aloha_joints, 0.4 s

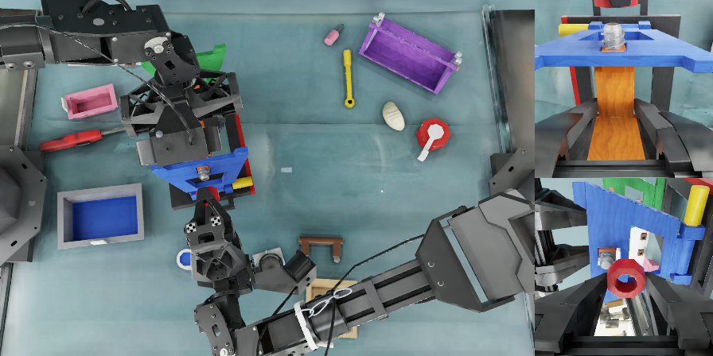R joints 23 50 -30 -73 95 -163, -19 84 147, 95 22 -24, -23 -10 -97, 29. L joints 18 3 15 -15 70 101, 73 103 154, -21 -9 -97, -22 98 -4, 29. Camera -155 2 783, 26 0 -97, 1 -100 0
[0.316, 0.058, 0.255, -0.261, 1.230, 1.759, 0.45, 0.393, 0.866, -0.521, -1.268, 1.651, -2.838, 0.45]

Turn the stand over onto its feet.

[0.316, 0.058, 0.255, -0.261, 1.230, 1.759, 0.00, 0.373, 0.858, -0.527, -1.306, 1.662, -2.862, 0.00]
